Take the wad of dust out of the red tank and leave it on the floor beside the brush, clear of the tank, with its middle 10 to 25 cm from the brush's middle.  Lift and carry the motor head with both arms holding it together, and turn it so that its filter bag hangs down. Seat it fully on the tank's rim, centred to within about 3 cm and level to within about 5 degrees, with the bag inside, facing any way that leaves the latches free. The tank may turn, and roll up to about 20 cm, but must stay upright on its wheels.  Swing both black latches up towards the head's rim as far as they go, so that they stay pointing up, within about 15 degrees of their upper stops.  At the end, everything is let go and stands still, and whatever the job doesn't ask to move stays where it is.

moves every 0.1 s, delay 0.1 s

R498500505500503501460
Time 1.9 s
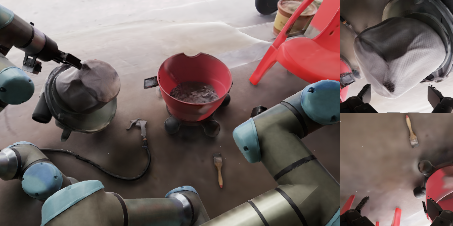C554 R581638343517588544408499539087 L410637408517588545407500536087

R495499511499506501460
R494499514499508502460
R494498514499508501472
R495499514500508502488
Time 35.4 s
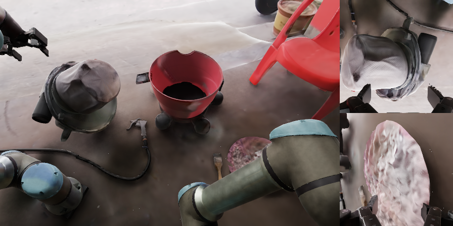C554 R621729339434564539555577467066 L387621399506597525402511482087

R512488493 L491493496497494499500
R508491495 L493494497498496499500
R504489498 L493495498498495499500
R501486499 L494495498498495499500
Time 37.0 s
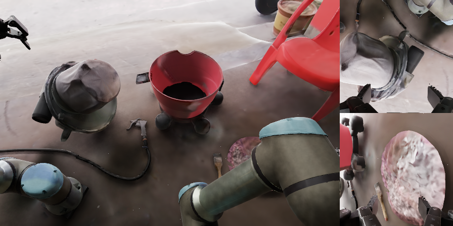C554 R623710337434564539555577467066 L377614395506599514410511458087

R497484502501501500500 L494495498498496499500
R495486502 L494495498498496499500
R492486502 L494495498498496500500
R490486502501501500500 L493495497498496499500
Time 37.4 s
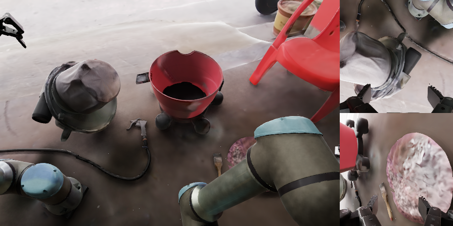C554 R622705338434564540555577467066 L375612394506599512412511454087

R490486503 L494495497497495499500
R490486503 L494495497497495499500
R491486502501501500500 L494495498497495500500
R490486502 L493495498498496499500
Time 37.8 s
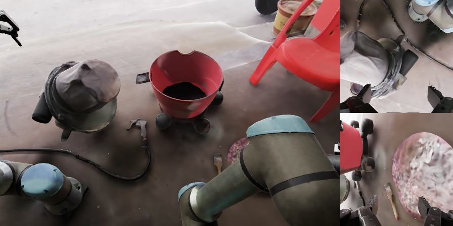C554 R619699339434563541555577468066 L372610393506599509415510448087

R491488502502501500500 L494496498498496499500
R491488502 L494496498498496499500
R490488502 L494496497498496500500
R489486502501501500500 L493495497498496499500
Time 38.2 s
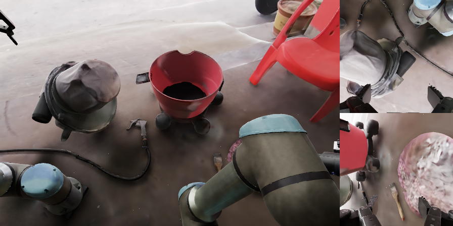C554 R615695340435563543554578468066 L370609392507600506418509443087

R489486503 L494495497498496499500
R489487503502502500500 L494495498498496499500
R489487502 L494495498498495500500
R488487502 L493495498498495499500
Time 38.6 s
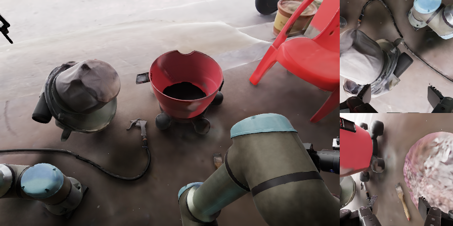C554 R611690341435562545554578469066 L368607391507600504421508439087

R490488501501501500500 L494495498498496499500
R490489502 L494495497498496499500
R490488502502501500500 L494495497498496500500
R490487502 L493495497498495499500
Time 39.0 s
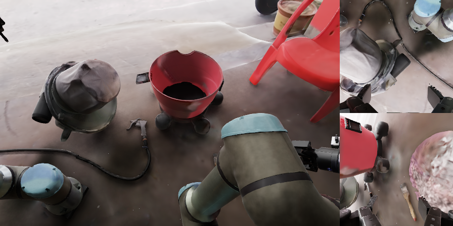C554 R608687341436561546553579469066 L366606390508600502424508435087

R489487503502501499500 L493495498497496499500
R489487502 L494495498497496499500
R488487502501502500500 L494495498498496499500
R489487502 L494496497498495499500
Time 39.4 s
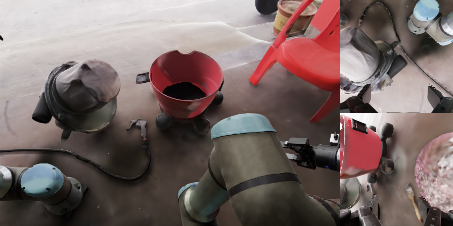C554 R604681342437561548554579470066 L363604389509600499428506430087

R490488502501501500500 L494496497498496499500
R491489502501501500500 L495496498498497500500
R491490502 L496497499
R492491502501501500500 L497498499499498500500
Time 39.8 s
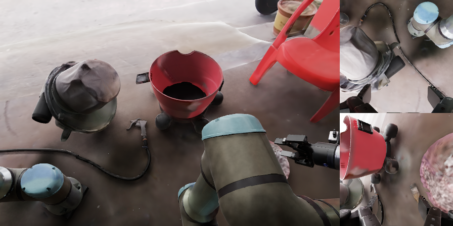C554 R601677343437560550553579470066 L361602388510599497432505427087

R493492502 L497498499
R494493501 L498498499499498500500
R494494501501501500500 L498498500
R494494501 L498499500499498499500
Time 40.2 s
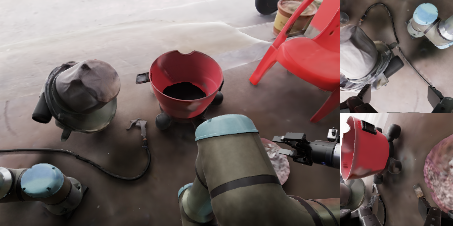C554 R598675343438560550553580470066 L360602388510599496433504426087

R495494501 L498499500
R496495501 L499499499
R496495501 L499498499
R496496501 L498498499500499500500
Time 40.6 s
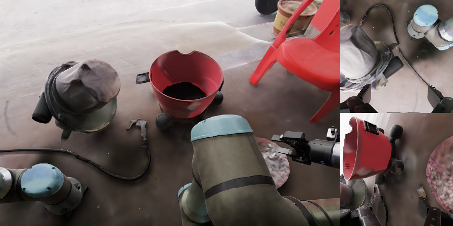C554 R597673344438559551552580471066 L360601388511599496434504425087

R497496501
R497496501501501500500
R497496501
R497497500 L499499500499499500500
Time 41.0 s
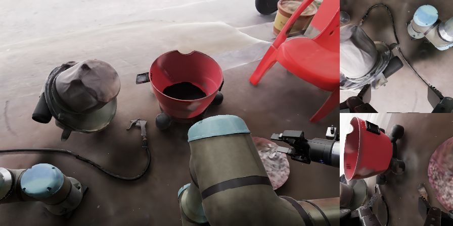C554 R596672344438559552552580471066 L359601388511599496435504424087

R498498500
R498498500
R498497500 L499500499
R498497500
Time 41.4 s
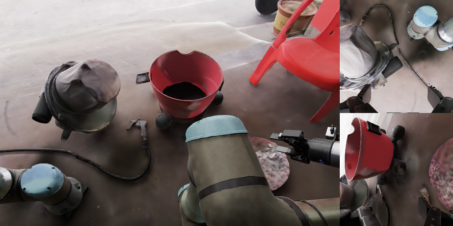C554 R595671344438559552552580471066 L359601388511599495435504424087

R498497501
R498497501 L499499500
R498497501 L499499500500499500500
R498497500
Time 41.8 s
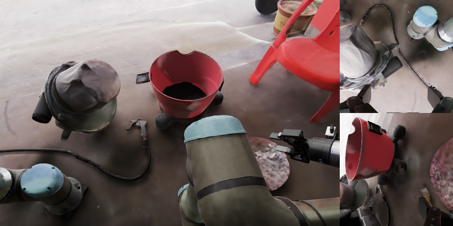C554 R594670344438559552552580471066 L359601387511599495435504424087

R498497501 L499500499
R498497501
R499498501
hold
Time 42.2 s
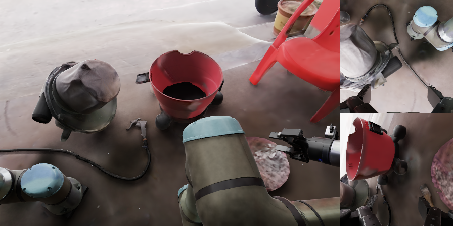C554 R594669344438559552552580471066 L359601387511599495436504423087

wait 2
L500501501499498500500
L500507503497494499500
L500515506495489498500
L501525509493484497500
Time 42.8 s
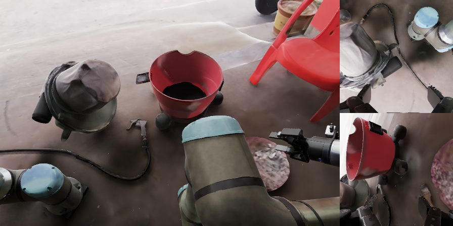C554 R594669344439559552552580471066 L358602388512599494440502420087

L501532511491480496500
L500539512488475496500
L499545512486471496500
L500551511484468496500
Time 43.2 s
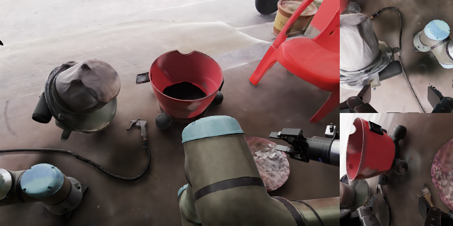C554 R594669344439559552552580471066 L359612391518598487458496409087

L500555509482466496500
L500558507480464496500
L500559504478463497500
L500560500477463498500
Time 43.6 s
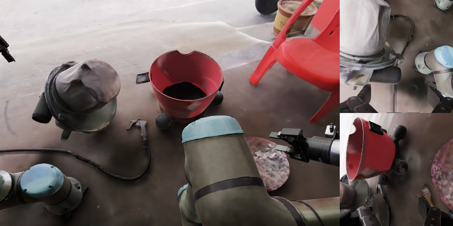C554 R594669344439559552552580471066 L358634395532591475505472404087

L501559497476464499500
L502558494476465500500
L503555492476466500500
L503551490477468500500
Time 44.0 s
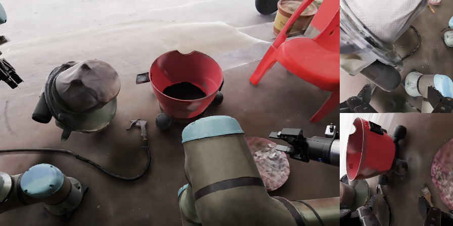C554 R594669344439559552552580471066 L359653394545583468540449424087

L504546489478471500500
L504540488479475500500
L504535488481478500500
L504527490485483500500
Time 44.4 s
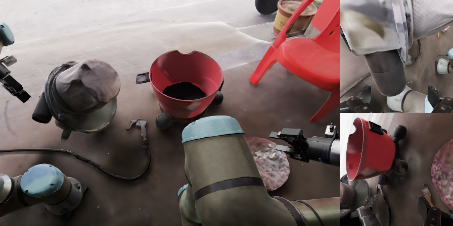C554 R594669344439559552552580471066 L360672389559572465564431465087

L504520493489487500500
L502512496493492500500
L501506498497496500500
hold
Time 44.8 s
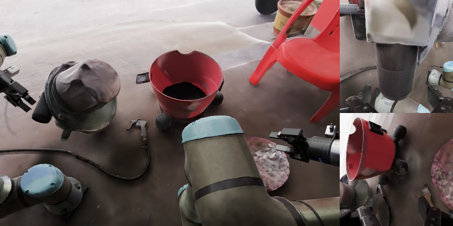C554 R594669344439559552552580471066 L361678387564568465567428484087

hold
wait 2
L503504498
L506509496
L508513495
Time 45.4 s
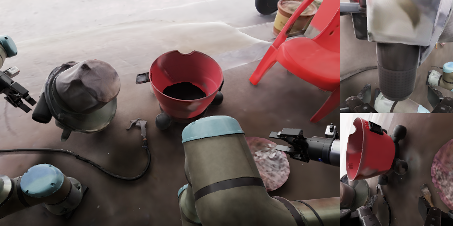C554 R594669344439559552552580471066 L361679386565568465568428485087

L508512495
L505507497
L505506497
L506506497
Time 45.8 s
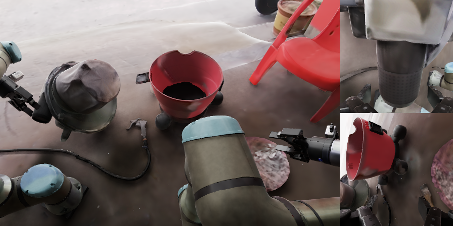C554 R594669344439559552552580471066 L364683384565568465568428485087

L508507496
L507506497
L506506497
L505506498
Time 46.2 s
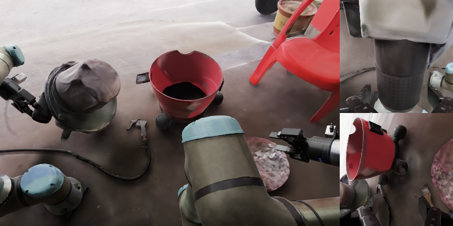C554 R594669344439559552552580471066 L366686383565568465568428485087

L505505498
L504504498
L504503498
L503503498
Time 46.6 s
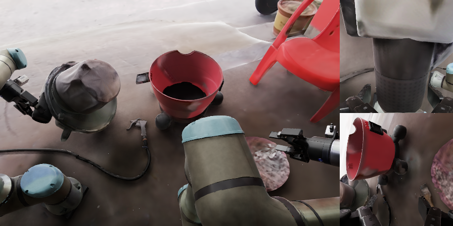C554 R594669344439559552552580471066 L368688382565568465568428485087

L503503499
L503503499
L503503499
L503502498
